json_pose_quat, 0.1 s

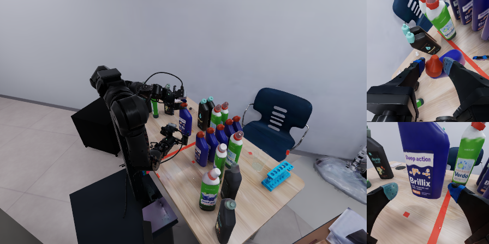R 310 37 127, 90 44 -1, 44 -90 -1, 93. L 356 59 262, 80 -11 -59, -50 -67 -55, 32. Camera -120 -639 784, 44 66 -60, 83 -55 0
{"right": {"position": [0.310, 0.037, 0.127], "rotation": [0.166, -0.692, -0.157, -0.685], "gripper": 0.093}, "left": {"position": [0.356, 0.059, 0.262], "rotation": [0.137, -0.805, 0.384, -0.431], "gripper": 0.032}}

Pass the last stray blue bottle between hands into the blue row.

{"right": {"position": [0.330, 0.045, 0.125], "rotation": [0.171, -0.693, -0.157, -0.683], "gripper": 0.094}, "left": {"rotation": [0.136, -0.805, 0.385, -0.431], "gripper": 0.000}}
